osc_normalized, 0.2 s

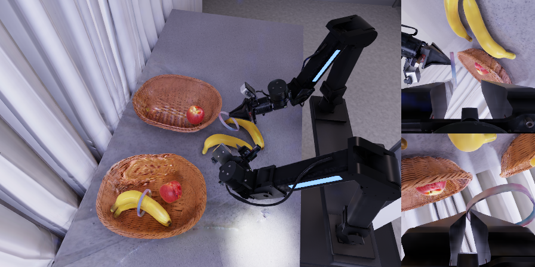R 376 -115 140, 92 18 -36, -5 94 35, 5. L 360 55 164, 25 -87 -42, 60 48 -64, 40. Camera 407 532 958, 7 -55 -83, -99 -13 0

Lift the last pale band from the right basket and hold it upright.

[-0.084, 0.035, 0.010, 0.016, -0.050, 0.045, 1.00, -0.089, -0.148, 0.003, -0.126, 0.030, -0.044, 0.03]
